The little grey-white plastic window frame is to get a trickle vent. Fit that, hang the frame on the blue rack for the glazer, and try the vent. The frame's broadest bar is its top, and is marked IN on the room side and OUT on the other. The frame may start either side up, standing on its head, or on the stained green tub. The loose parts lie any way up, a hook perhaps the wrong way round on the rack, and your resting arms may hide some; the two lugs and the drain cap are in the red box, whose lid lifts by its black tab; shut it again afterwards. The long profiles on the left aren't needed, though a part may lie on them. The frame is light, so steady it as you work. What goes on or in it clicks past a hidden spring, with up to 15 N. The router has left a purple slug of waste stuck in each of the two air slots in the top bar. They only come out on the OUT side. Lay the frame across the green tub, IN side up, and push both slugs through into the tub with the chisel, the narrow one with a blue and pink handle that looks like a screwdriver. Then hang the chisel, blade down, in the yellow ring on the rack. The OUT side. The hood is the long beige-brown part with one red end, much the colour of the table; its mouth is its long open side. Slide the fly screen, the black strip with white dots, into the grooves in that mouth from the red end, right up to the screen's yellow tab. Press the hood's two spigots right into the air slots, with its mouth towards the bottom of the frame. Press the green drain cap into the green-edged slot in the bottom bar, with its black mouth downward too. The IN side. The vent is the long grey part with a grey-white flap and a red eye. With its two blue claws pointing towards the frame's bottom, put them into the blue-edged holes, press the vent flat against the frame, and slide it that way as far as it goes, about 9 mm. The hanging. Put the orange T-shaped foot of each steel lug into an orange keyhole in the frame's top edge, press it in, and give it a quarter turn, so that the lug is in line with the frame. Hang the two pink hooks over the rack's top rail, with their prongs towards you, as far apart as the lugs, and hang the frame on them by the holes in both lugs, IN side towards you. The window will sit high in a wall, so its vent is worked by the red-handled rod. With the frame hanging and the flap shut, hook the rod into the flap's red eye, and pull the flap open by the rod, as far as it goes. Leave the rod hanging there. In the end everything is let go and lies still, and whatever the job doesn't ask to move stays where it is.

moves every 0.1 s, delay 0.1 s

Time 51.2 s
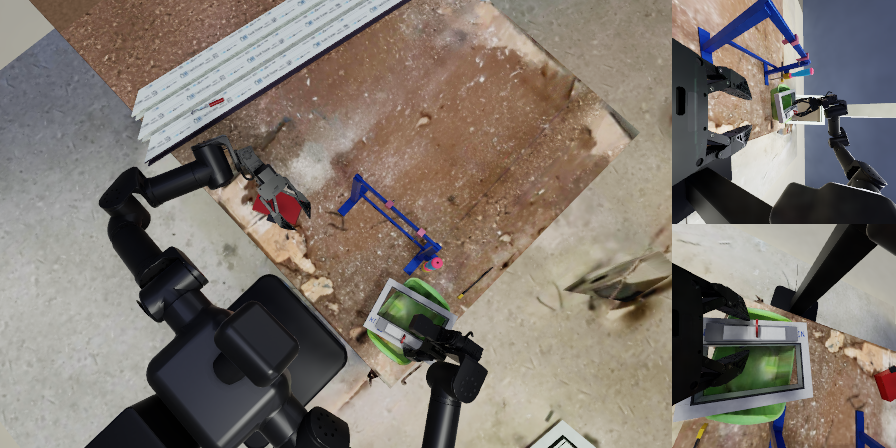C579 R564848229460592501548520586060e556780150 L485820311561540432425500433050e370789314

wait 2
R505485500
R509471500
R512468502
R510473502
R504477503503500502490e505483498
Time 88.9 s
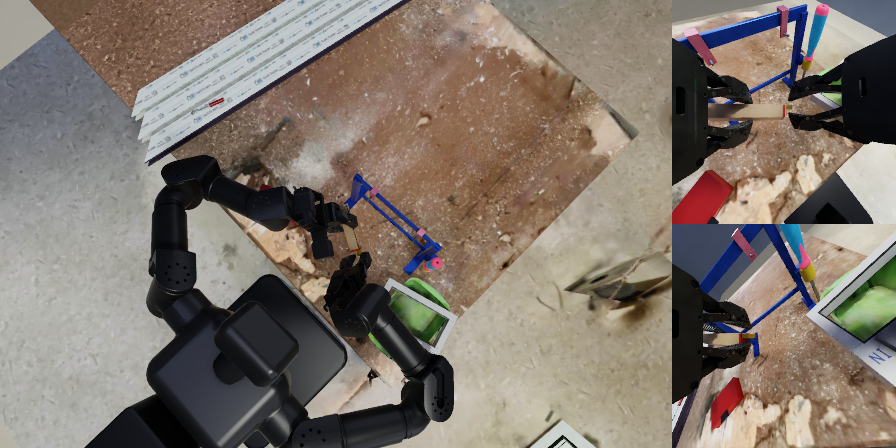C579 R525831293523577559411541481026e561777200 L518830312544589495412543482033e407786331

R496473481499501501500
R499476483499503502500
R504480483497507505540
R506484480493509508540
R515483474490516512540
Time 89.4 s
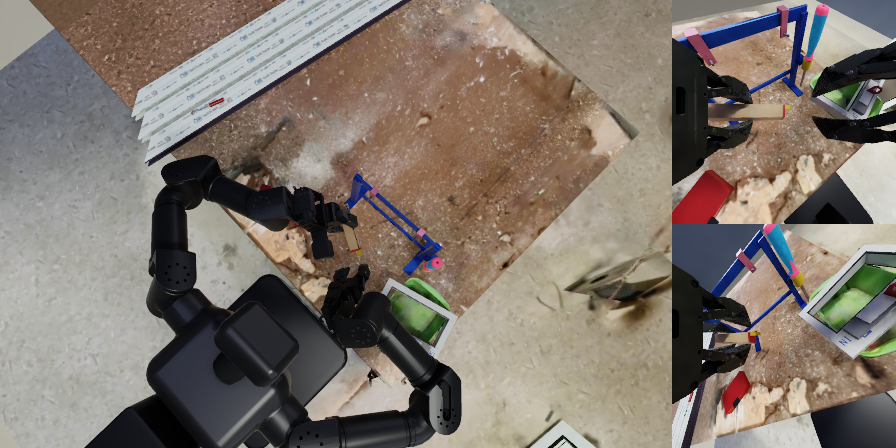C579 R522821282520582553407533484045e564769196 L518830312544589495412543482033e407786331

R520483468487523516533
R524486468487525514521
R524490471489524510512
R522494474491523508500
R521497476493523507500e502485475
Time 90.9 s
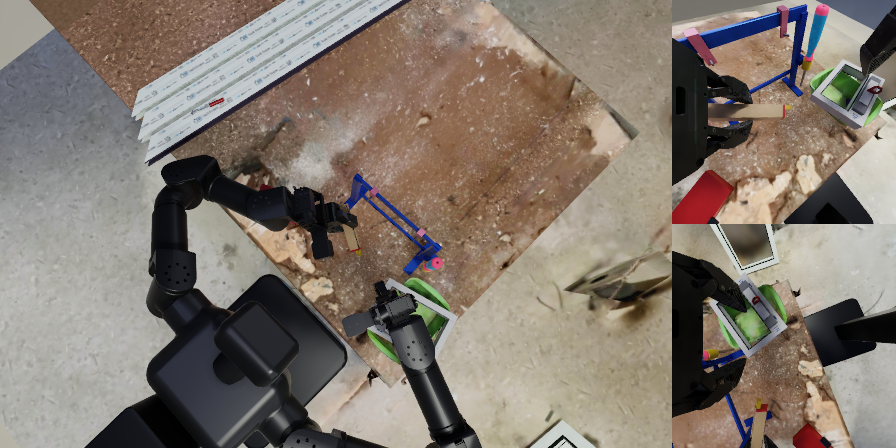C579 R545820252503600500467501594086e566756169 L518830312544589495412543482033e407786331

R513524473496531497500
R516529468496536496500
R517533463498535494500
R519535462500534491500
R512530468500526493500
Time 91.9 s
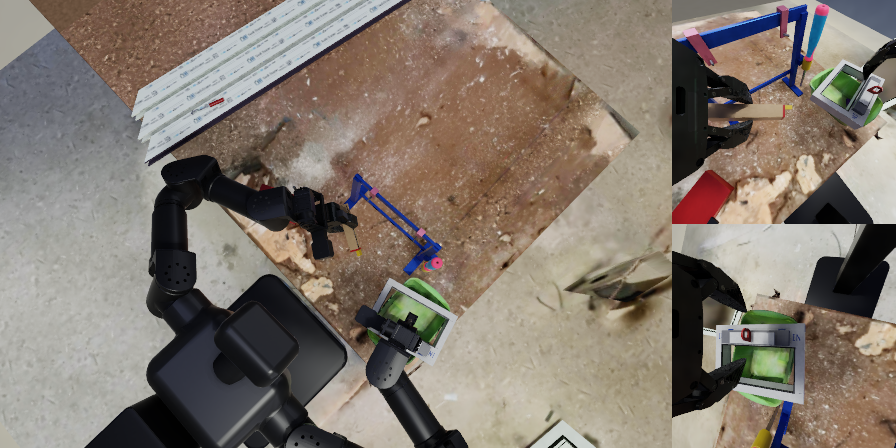C579 R558840231515599492549500587086e564762160 L518830312544589495412543482033e407786331

hold
hold
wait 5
R501514498500501500486
R502527497501501501486
R502531494500501501489
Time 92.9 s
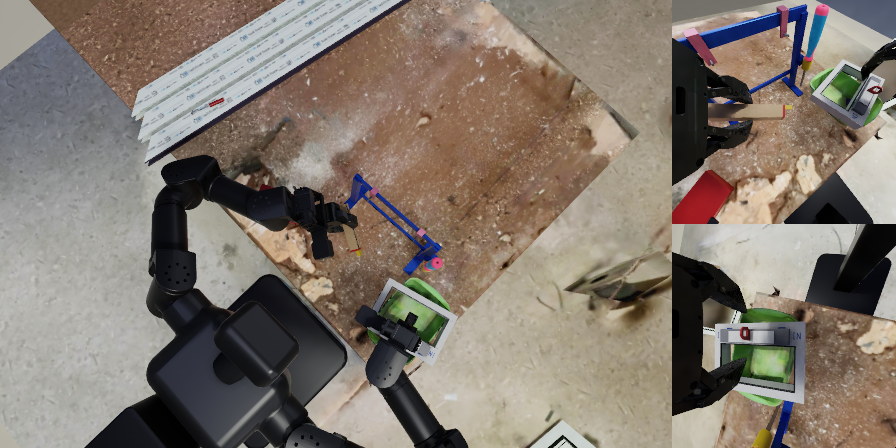C579 R559843231515599493549499587081e564763160 L518830312544589495412543482033e407786331

R503529494499501501495
R502521496
R500514497
R500507498500499500460
R500503499500499500460
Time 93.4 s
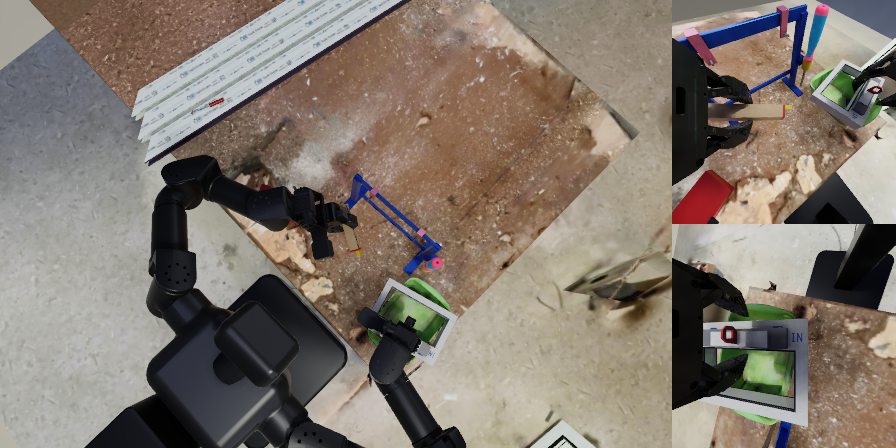C579 R560853230514599492550500587070e563766160 L518830312544589495412543482033e407786331

R501501499500500500460
R500501499499500500460
R500501499499500500460
R500501499500500500460
hold
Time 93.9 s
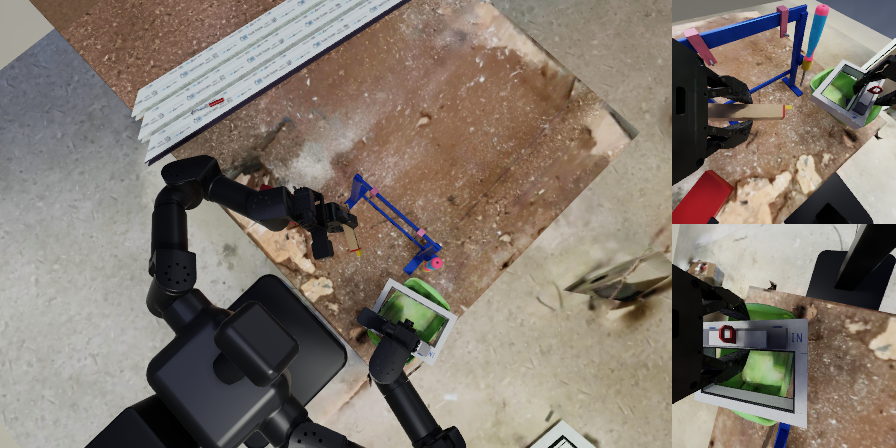C579 R560853230514599492549499587054e563767160 L518830312544589495412543482033e407786331

hold
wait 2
R500489499 L497500503
R500478499 L494500506
R500473504501501501490 L492500509
R500474508 L491501508
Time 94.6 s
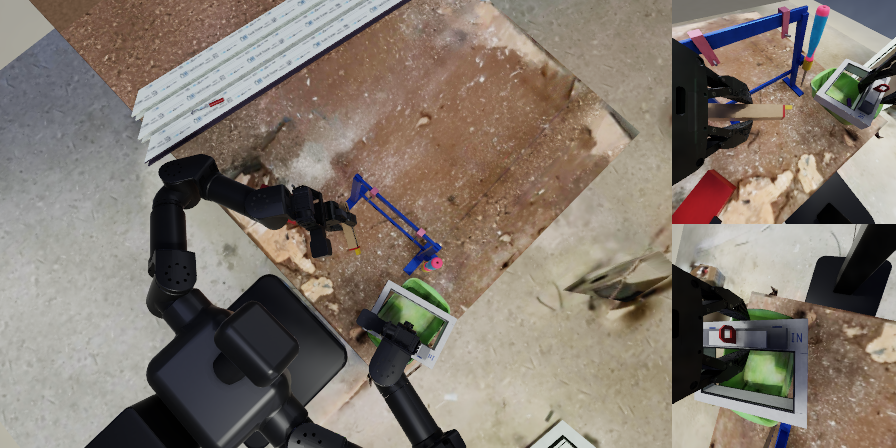C579 R558849228513599491550502587054e563765159 L517830313545589495412543482033e405785331

R495477510502501503490 L490496501491499498490
R490478511502502506490 L489490495481498496490
R479467519503504511490 L488483495472496493490
R469456525504506515490 L487480491466496491490
R464449534508506519490 L486480492465496491490
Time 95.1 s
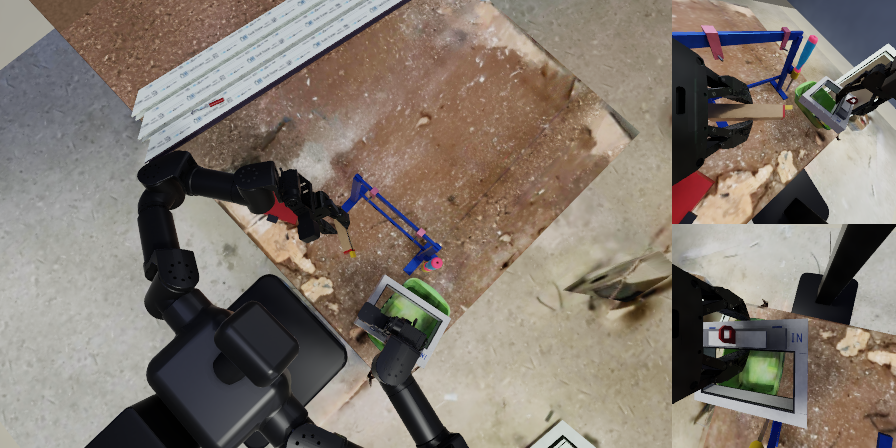C579 R549837232496599491554510584054e564762160 L512823309552579467416543468033e394784329

R460448537511506524490 L487481490464496492490
R467458535514505523490 L488483487463496493490e479515484
R473469531514504521490 L489483485463496492490e483522482
R479479528516503521490 L491484481464496492490
R483484528519502522490 L493485482465497493490
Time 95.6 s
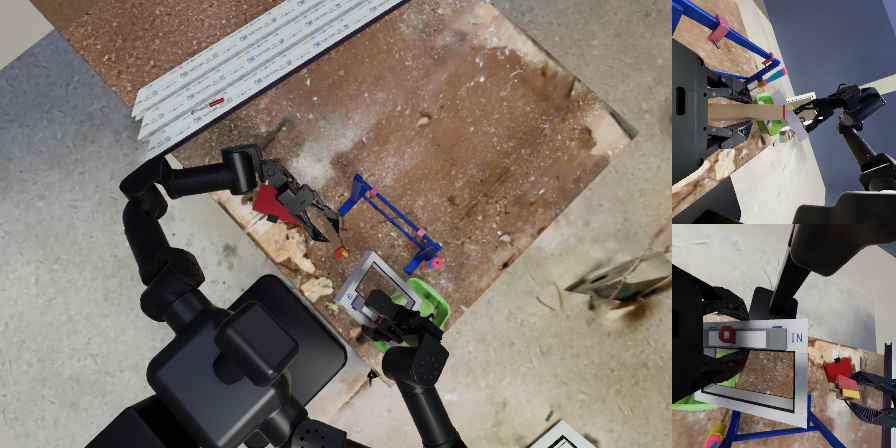C579 R530817248456589512554516583054e564765161 L507810300565532431424526440032e382788322

R489490523519503522490 L496489483472498495490
R492494520518502522490 L499494486480498496490
R493493519519504523490 L503494485484498496490
R493491520521506526490 L506496483485499497490
R495495519521508525490 L511500481490500499490e508522487
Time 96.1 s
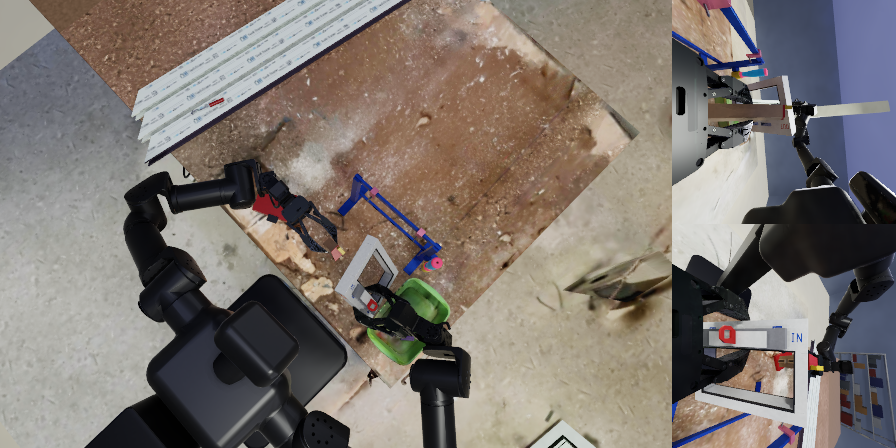C579 R522809261426553541552506585054e558772150 L507803291569496427428506431032e380798316

R496499519520511523490 L515502482495500500490e511521488
R496503518519511521490 L515502483
R495507518519511520490 L515504484
R495507516516510517490 L509502490
R495506513512507514490 L503500497
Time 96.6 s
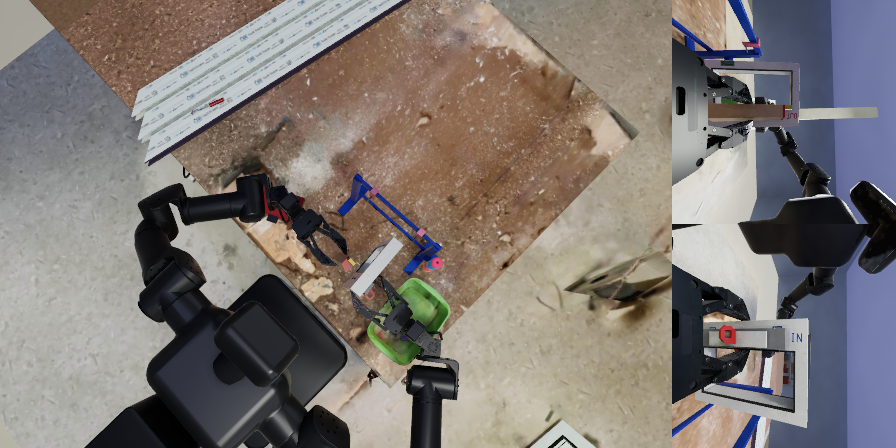C579 R521808272425504566566497575054e552784147 L514805283569490428428502431032e385806311

R498502508507504507490
R499499504503501502490e493512501
R500496501e496505500
R500495501
R500496500
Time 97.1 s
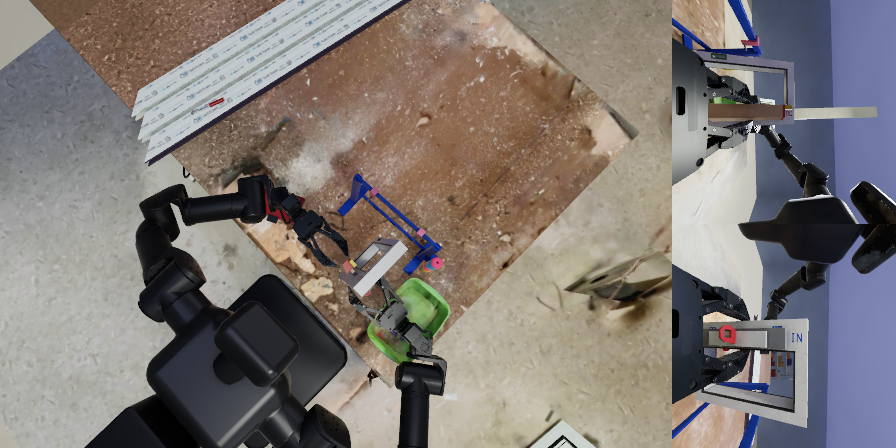C579 R520810274429492570570498571054e548793148 L514805282569490428428502431032e386806311

R500496501
R500496501
R500497500
R500498500
hold
hold
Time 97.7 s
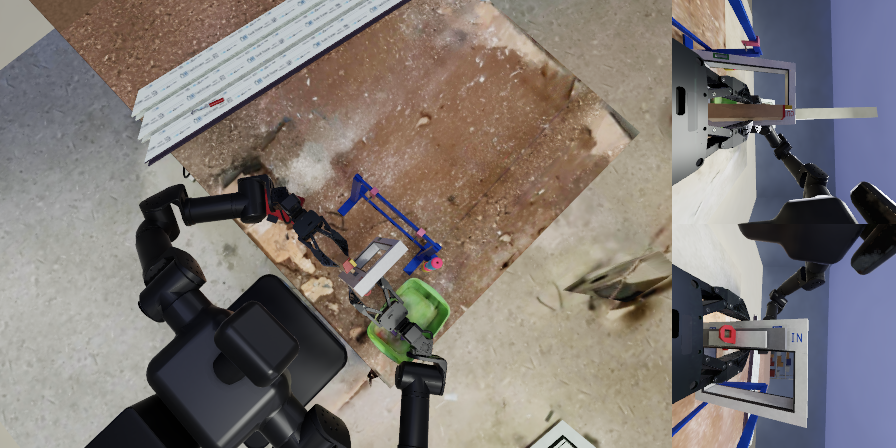C579 R520809274429491570570497571054e548793149 L515805282569490428428502431032e386807311

hold
L503502497
L506504495499499500490
L506504495
L505503495
L503502497
hold
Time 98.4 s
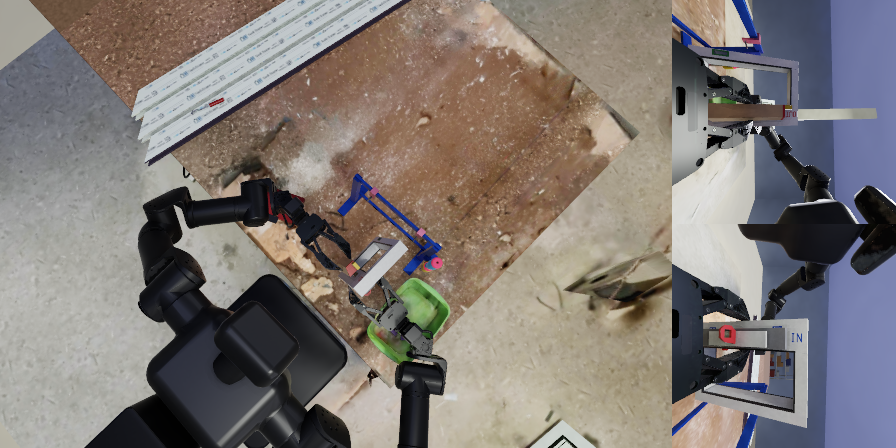C579 R520809274429491570570497571054e548793149 L517806280569490428428501430032e387808310

hold
hold
R499500501 L502501499
R498499502 L503501497
R497499502 L504501497
R497499502 L504501497
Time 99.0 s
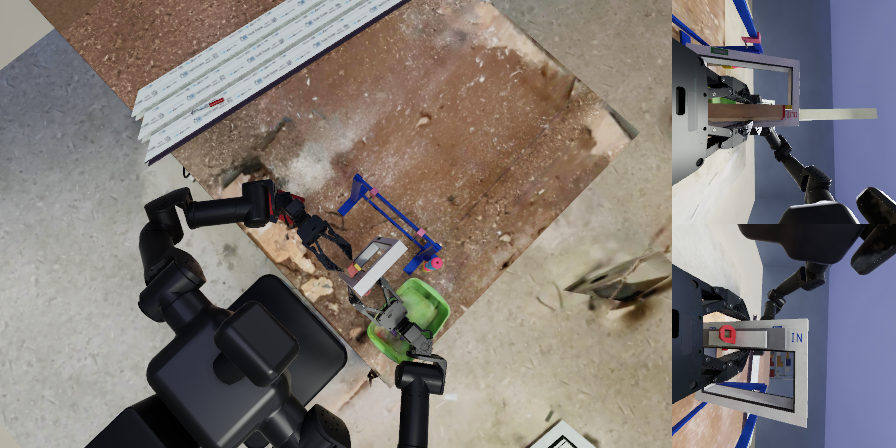C579 R520809275429491570570497571054e548793149 L518806279569490429428502430032e388809310

R496499502 L504502496
R496499503 L503502496
R496500503 L503502496
R495499503 L504502494
R494499502 L503502493
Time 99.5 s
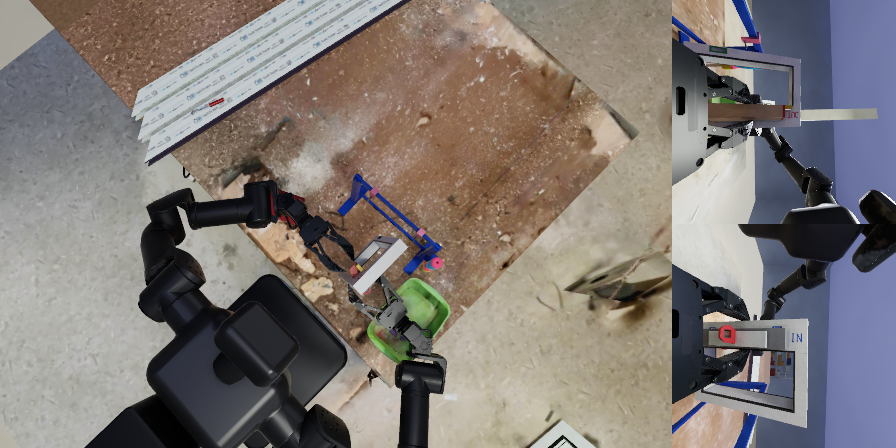C579 R520809276429492570571497571054e548793149 L519807279570490429429502430032e389809309

R493499501 L502502493
R492499501 L501502492
R492499501 L501502492
R492498501 L501501492
R492498501 L501501492
R492498501 L500501492
R492498500 L500501492
R492498500 L500501496
R492498501 L500500500500500500490
R492498501 L500500500500500500519
R492498500 L500500499500500500519
R492499500 L500500498500500500516
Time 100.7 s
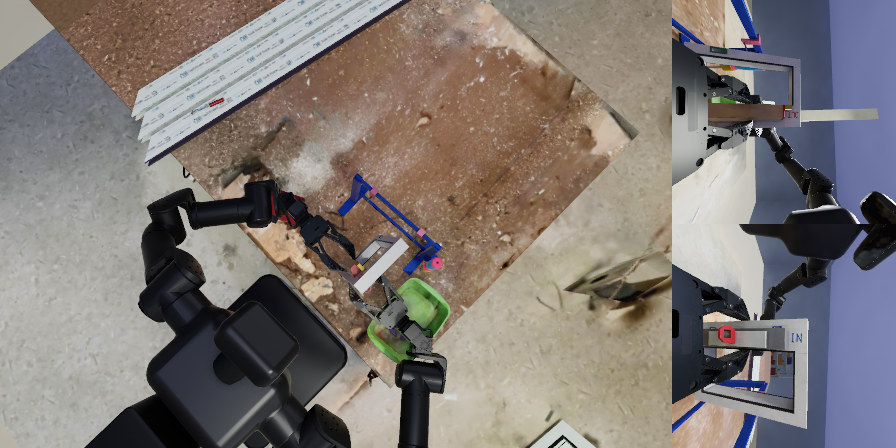C579 R520808276429492570571497571054e548794149 L520807280570490429429502430038e389810309

R497500499 L500500499500500500507
R499501499
hold
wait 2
L489502511
L477503522
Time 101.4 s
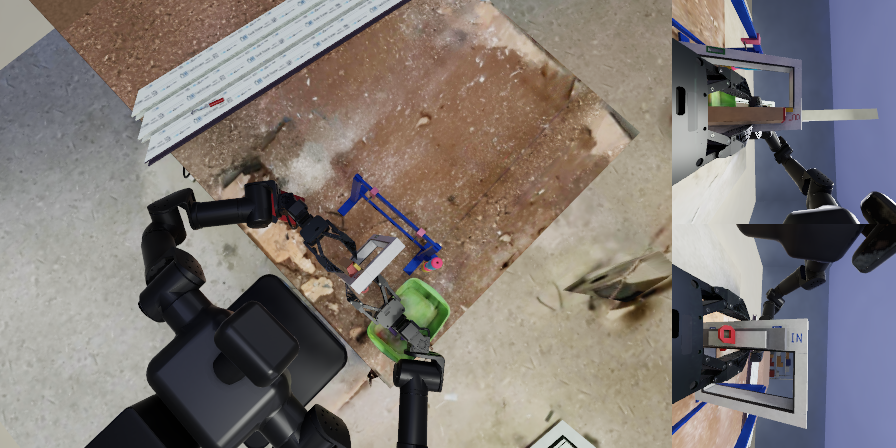C579 R518808276429491570570497571054e548794149 L519806280570489429429502430049e388809309

L474508529499496502460
L476511527498493502460
L474517525494485504460
L471522526491478506477
L462530526488472509490e443471473
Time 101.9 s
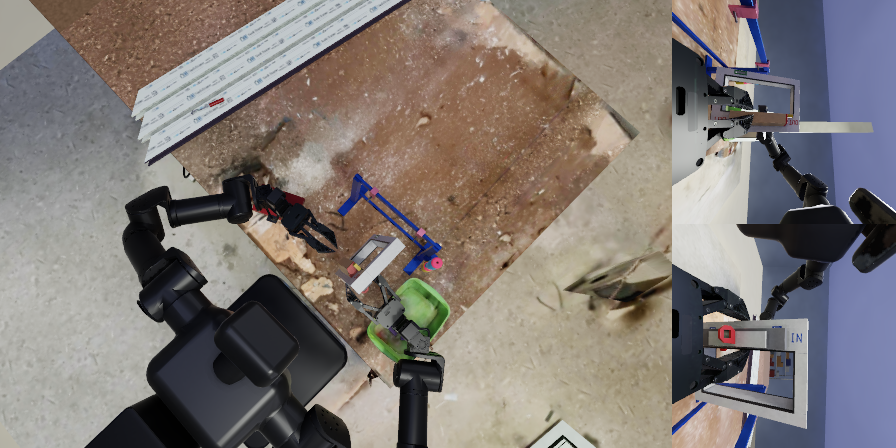C579 R518808276429491570570497571054e548794149 L507810293581487442441497419005e374801307

L457533529486466511500e444466468
L458535523488465513500
L462535517491467515500
L466532511494468516500
L467532509496467517500
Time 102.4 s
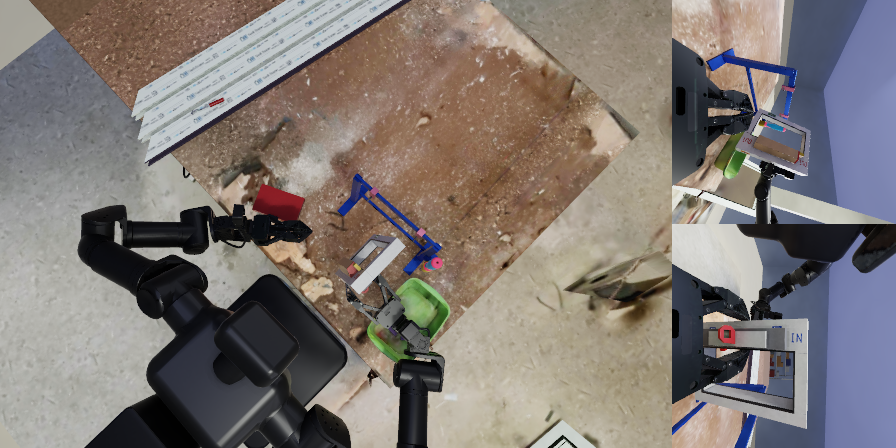C579 R518808276429491570570497571054e548794149 L489825309600501503503476403000e352787292

L463535507497466517500e479497446
L458538506498466518500e485506437
L454544508496465518500
L453545509494465518500
L457545509492466518500
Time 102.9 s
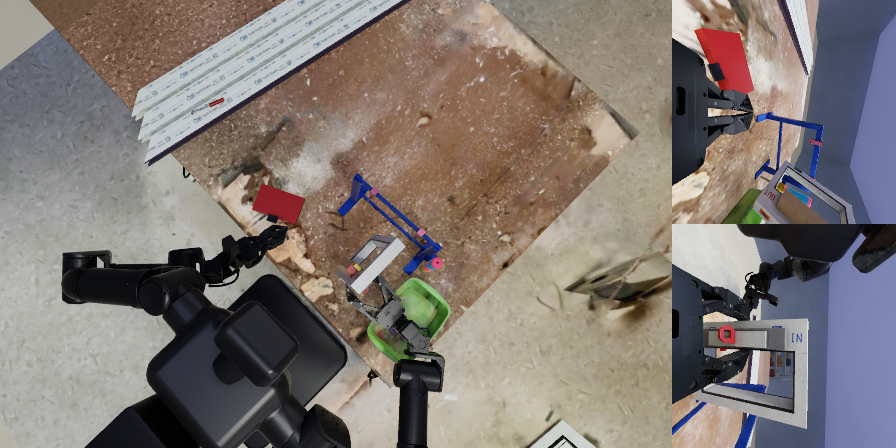C579 R518808276429491570570497571054e548794149 L467846315572533561567485428000e345787267

L464540511492468517500
L476528510494476512500
L486518508496483508500e522526472
L493509505498491504500e514515483
L500502503
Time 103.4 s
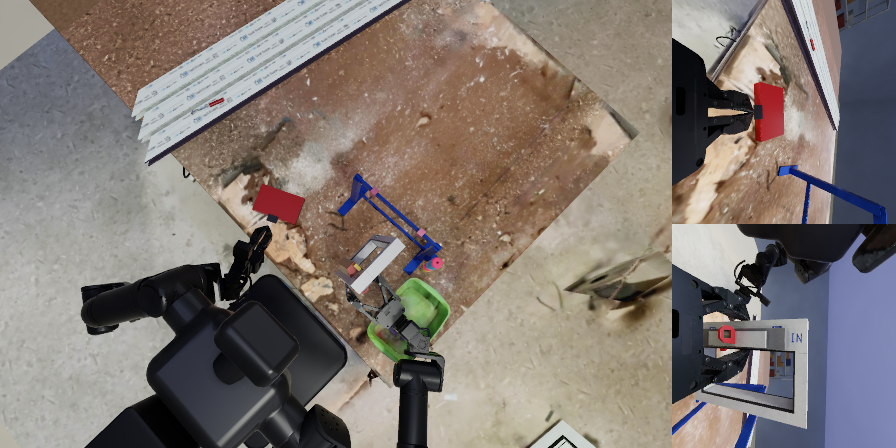C579 R518808276429491570570497571054e548794149 L452863319529554579594500465000e353800249

hold
hold
hold
hold
hold
hold
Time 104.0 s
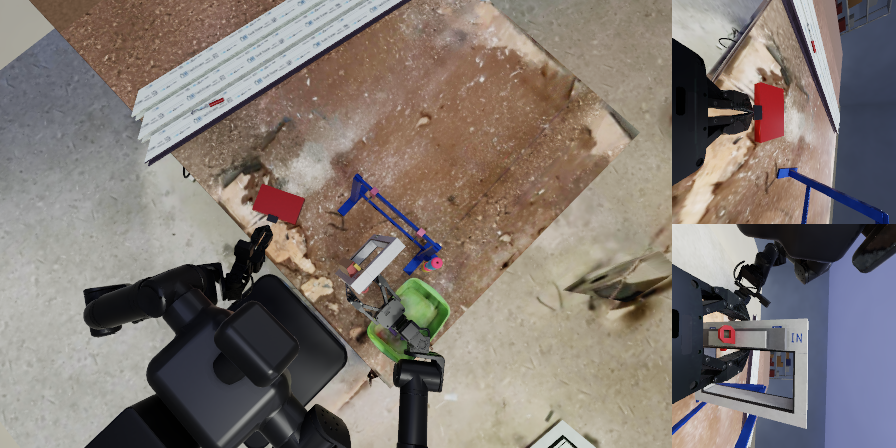C579 R518808276429491570570497571054e548794149 L452863319528554579594500467000e354801247

hold
L500510502
L501520504
L502518503
L503510503
L504505504
L504504505
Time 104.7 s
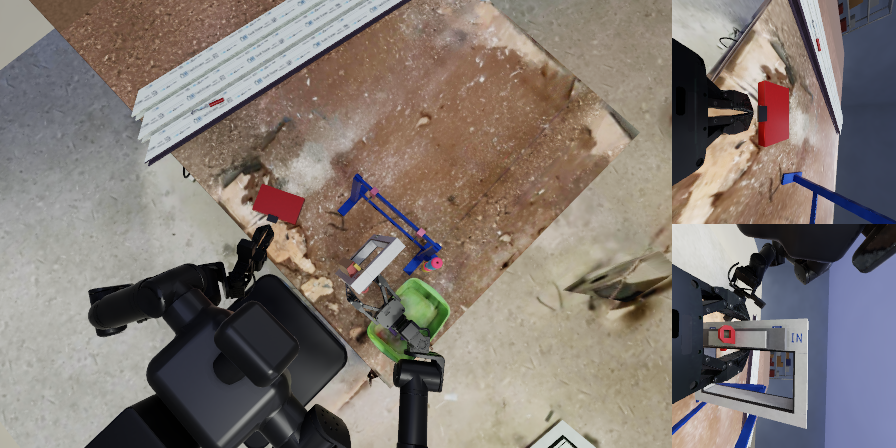C579 R518808276429491570570497571054e548794149 L452870321527554579594500467000e356804248

L504503507501500499500
L504502509
L504501510502500500500
L504499509
L503497505502501499500
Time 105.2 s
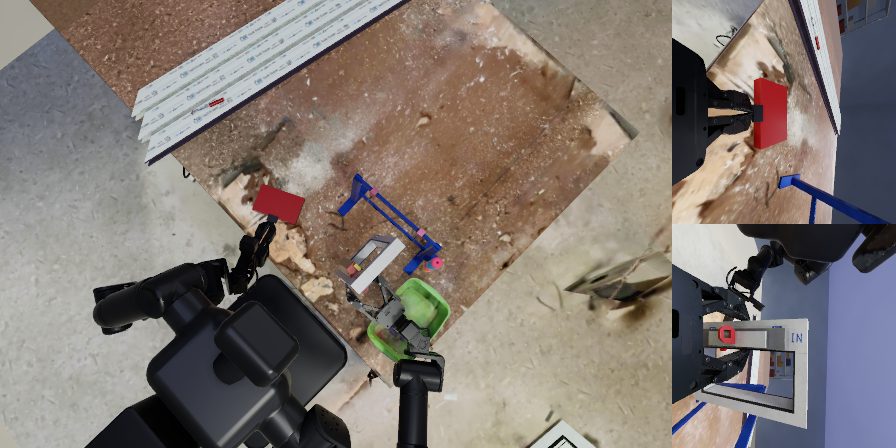C579 R518808276429491570570497571054e548794149 L453871325527553580595500468000e358806249

L503494503
L502488503503501499500
L501482503505501498500
L502477505509500497500e499497492
L503476506511500496500e501499491
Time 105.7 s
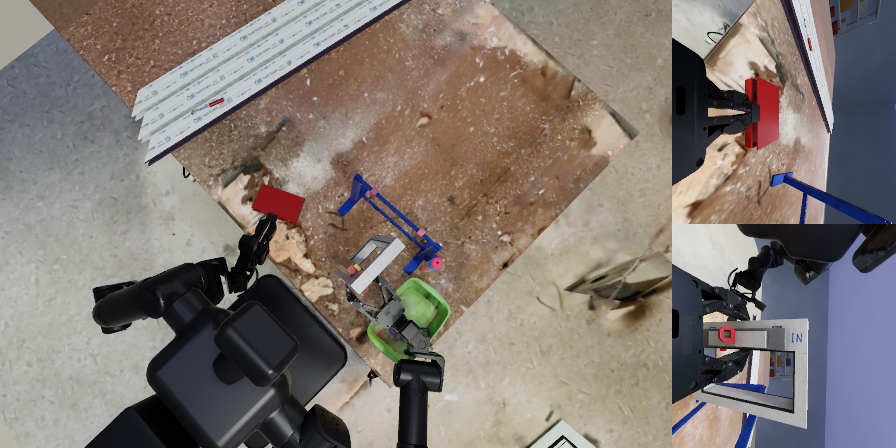C579 R518808276429491570570497571054e548794149 L454865328529546584594500467000e358806249

L504478508511500495500
L504479511511501496500
L507479516507501498500
L509478520504500499500
L511475527498500500500
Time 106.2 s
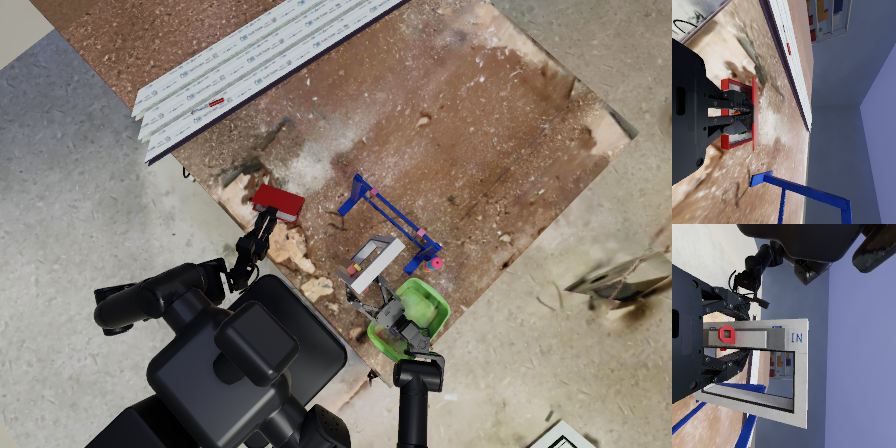C579 R518808276429491570570497571054e548794149 L456855334531531590594501467000e359807249

L512478529493501502500
L512475532494501502500
L512479531494500502500e517518517
L511484529496500501500e520519515
L510486527497499500500
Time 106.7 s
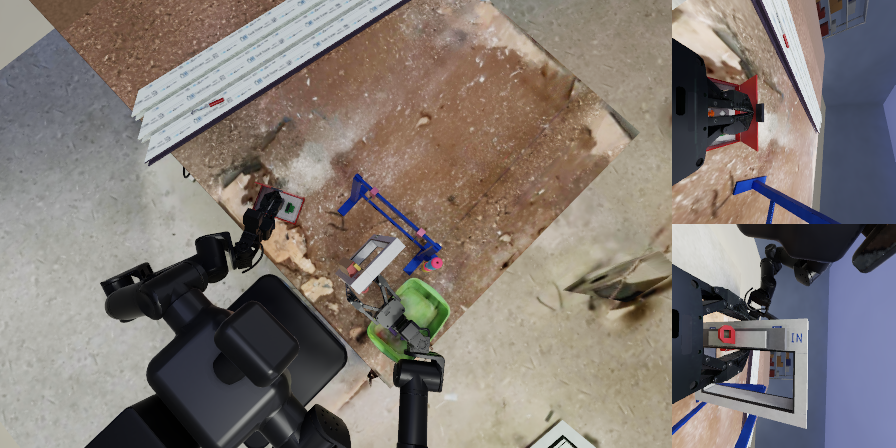C579 R518808276429491570570497571054e548794149 L461849347530545584594501466000e363813258

L507493523497499501500
L507494521497500501500
L497504499491504504500
L488508479486508507500
L479513461480513512540
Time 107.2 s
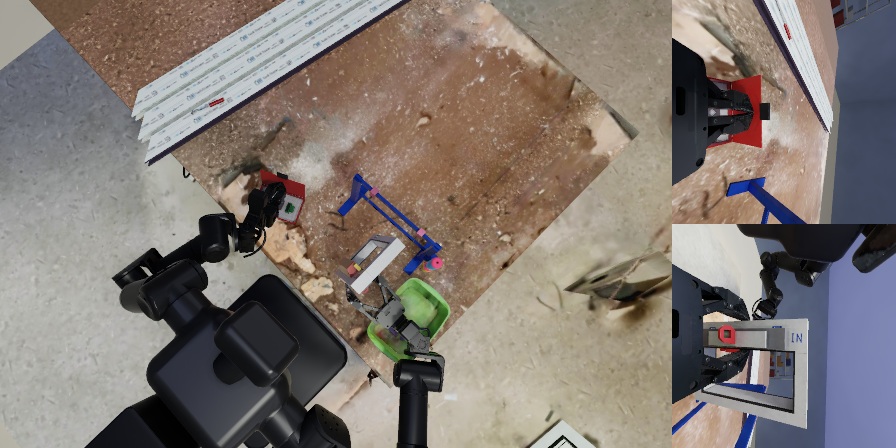C579 R518808276429491570570497571054e548794149 L463850351530558576593500463000e369817266

L474517453476516514540
L477511467482512511540
L482509480488508509535
L492506490494505505523
L497501500499502501513
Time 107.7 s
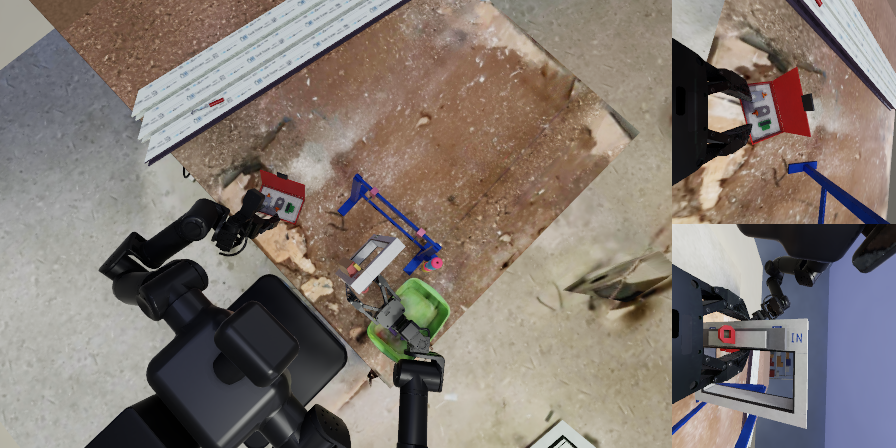C579 R518808276429491570570497571054e548794149 L454857331530584545583500444051e364812274

L500500501500500500505
hold
hold
hold
hold
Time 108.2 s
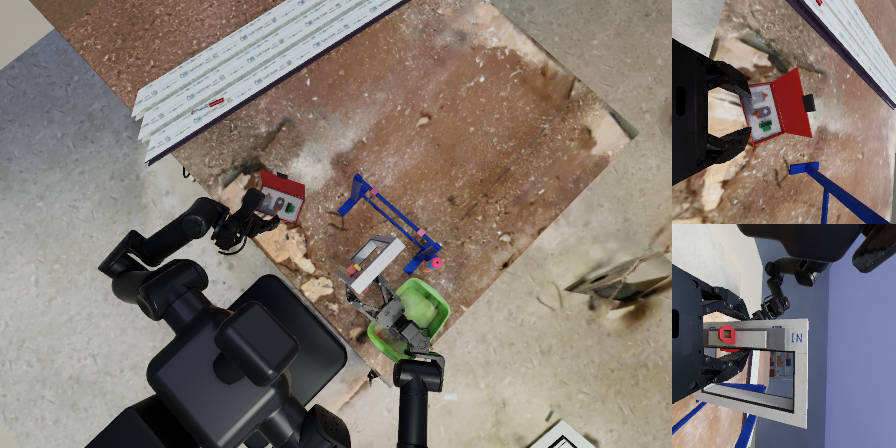C579 R518808276429491570570497571054e548794149 L454857332530585544583500444059e363811276

L504490501497506493493
L507480502494511486493
L501476508494510485494
L501476508493510486500
L500482507495507489500e489487504
L500488507498504492500e489487502
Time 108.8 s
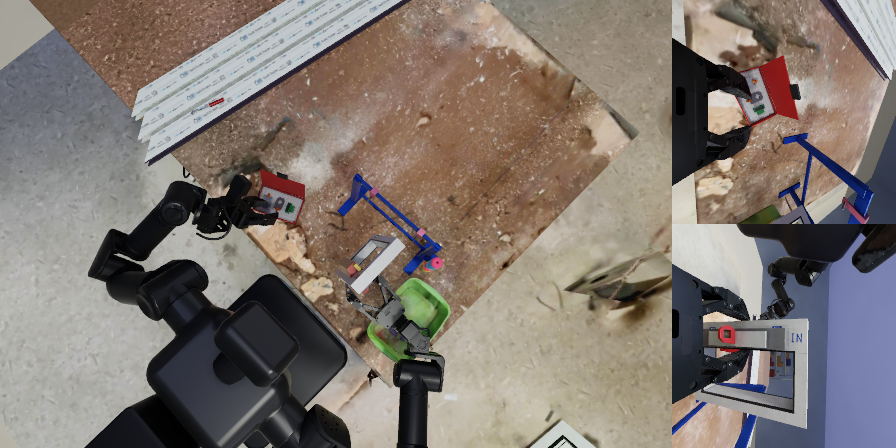C579 R518808276429491570570497571054e548794149 L458847332557578526567473431053e359807276

L499494501500504494500
L499495500501504494500
L500496497503506492500
L501497497505508492500e490492479
L503501495507512491500e483483480
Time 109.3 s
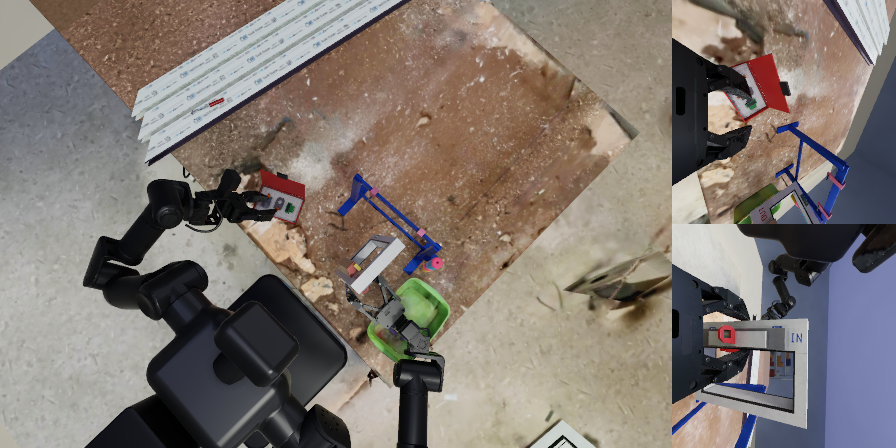C579 R518808276429491570570497571054e548794149 L459843333571567521555466424053e357805271

L503506493509515491500
L504511490511522491500
L504515493514528492500
L501521497514528498500
L499522501513526502500
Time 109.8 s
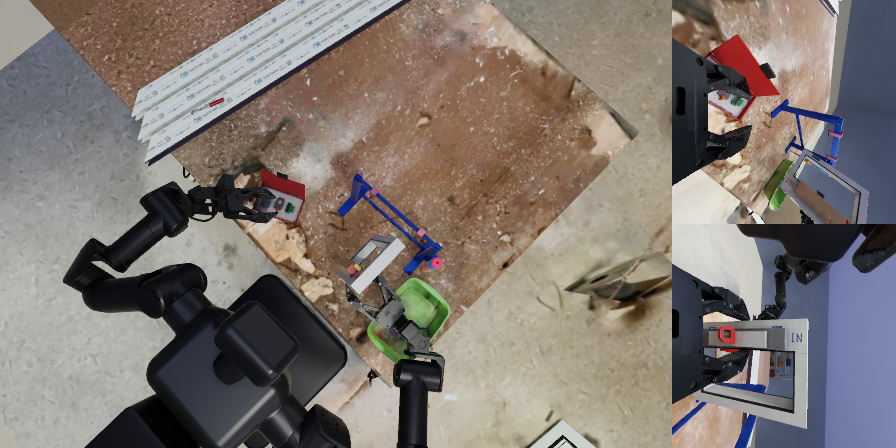C579 R518808276429491570570497571054e548794149 L463845332586551504516481403053e350796270

L498522506511522509500
L496523509510518514500
L495522510511517518500
L493525511511517520500
L496520509509515517500
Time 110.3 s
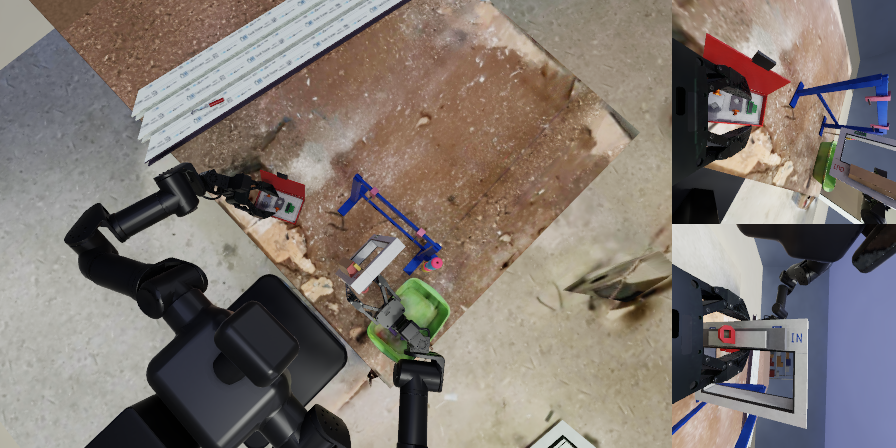C579 R518808276429491570570497571054e548794149 L460857335570570486480499402053e351788291

L496516507506511513500
L498508503503506507500
L499503501501502502500
hold
hold
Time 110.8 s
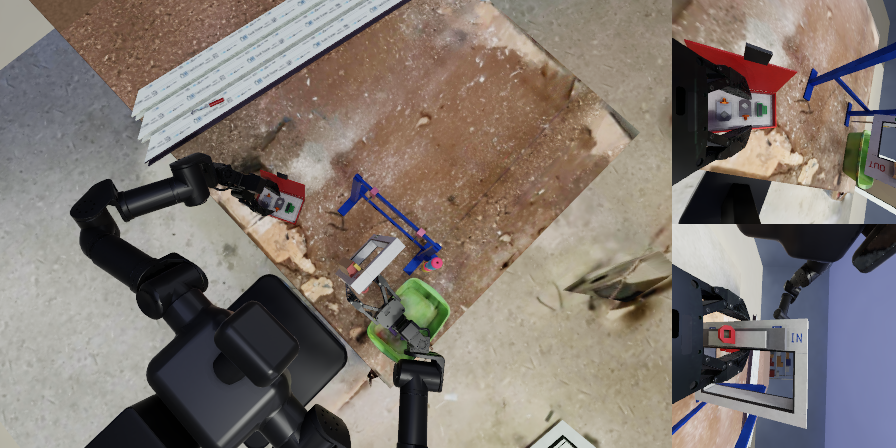C579 R518808276429491570570497571054e548794149 L459862337557580483467503406053e356780304

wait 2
L507511500500500500493
L515522499500500500493
L516523498500501501495
L515520498
L512514499
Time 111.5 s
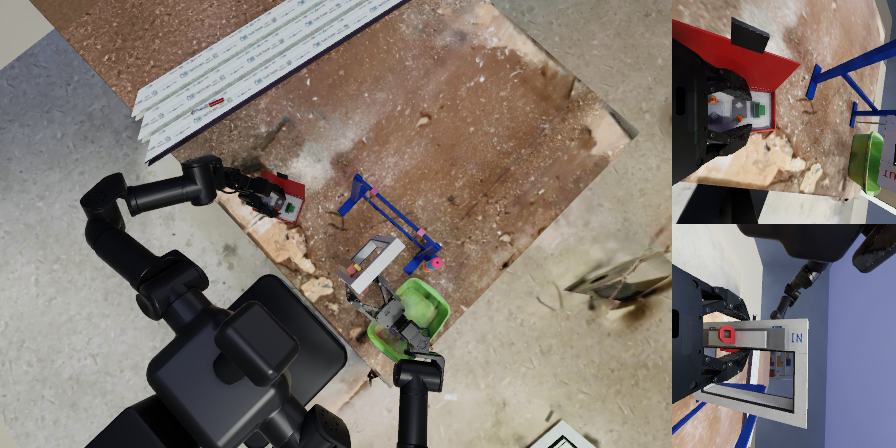C579 R518808276429491570570497571054e548794149 L464870337556581482467502406047e360781309

L509510498
L504505498500500500460
L500504498500499500460
L499503500500499500463
L498503500500499500466
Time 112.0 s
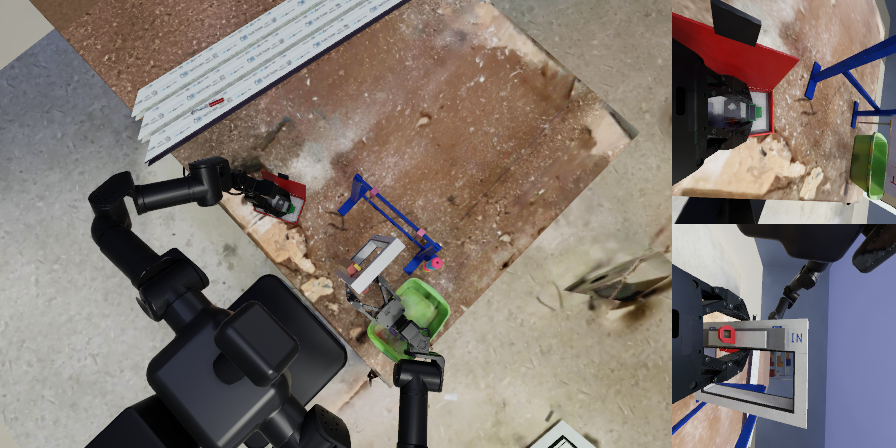C579 R518808276429491570570497571054e548794149 L468872336557580482466503406035e362783311

L498503500500499501466
L498503500500499501466
L498503500
L498503499
L498503499
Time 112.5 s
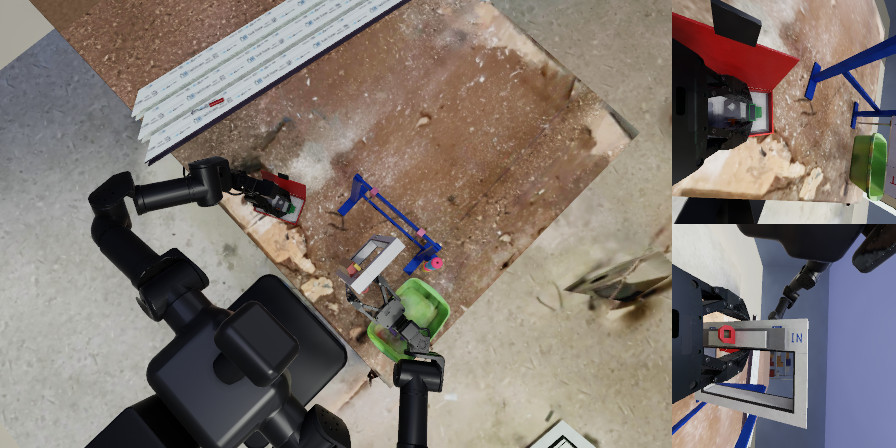C579 R518808276429491570570497571054e548794150 L468872336557580483467503406035e362782311

L498503500
L498503500
L498503499
L498503499
L498503500
R495503501502495492490 L497490498
R490506501505490484490 L497477496
R486506504509486477490 L501470492497501498490
R484507504511483472490 L503472490493502497490
R483507505511482470490 L508467484486502494490
R483506507512481469490 L514459480480503491490
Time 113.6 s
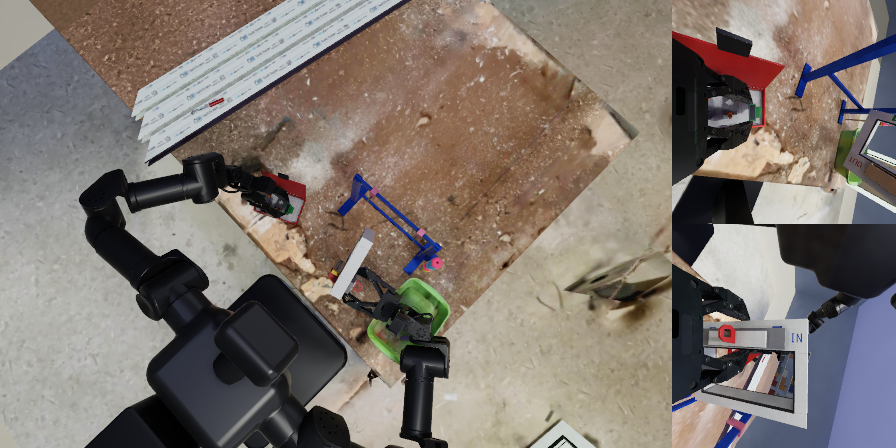C579 R511814275415515551544466583054e550796159 L468860332559577474466495406035e360779311

R482506506512480469490e505507535 L518447477474503488490
R482506507512481469490e503506535 L522438475470503486490
R481503508512482471490 L521440476471503487490
R481503506511482472490 L520444477473504488490
R485502505509486479490 L516459483481503491490e511518501
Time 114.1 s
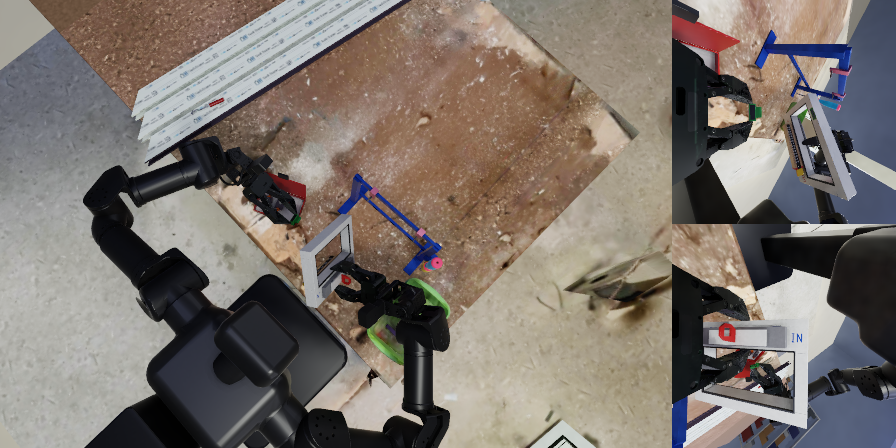C579 R503821276422556528486441579054e553798175 L477832317568540439454458421035e363781313

R488500504507489485490 L512472490487501494490e508517498
R494500503503495492490 L512479493492500495490
R496497503 L512484495496500497490
R499499502 L515485496
L518484496
